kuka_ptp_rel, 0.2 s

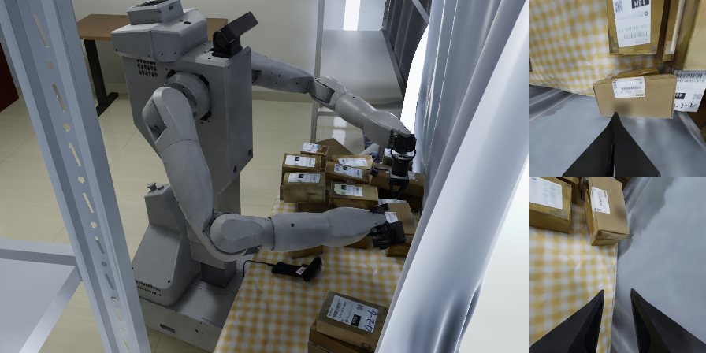R joints -52 -35 66 78 0 -5 46, 704 -32 226, 30 63 -72, 85 16 49, 37. L joints 57 44 -67 -80 -28 -47 69, 661 204 232, 4 -23 -97, -17 96 -23, 0. Torso joints -446. Base. Camera 739 -1200 1225, -33 76 -56, 92 40 0

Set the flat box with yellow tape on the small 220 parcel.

SET_base({forward -5.7, left 7.8, turn_left 1.14})
